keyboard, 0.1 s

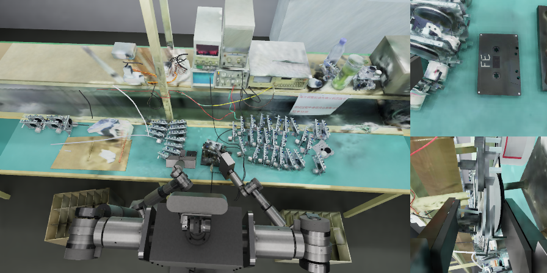R 65 1260 651, -47 13 87, -3 99 -17, 24. L -120 1226 603, 4 77 64, 100 -1 -6, 77. Camera 1351, 0 86 52, 100 0 0

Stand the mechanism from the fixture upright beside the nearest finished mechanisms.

R> r8 x19 L> x1
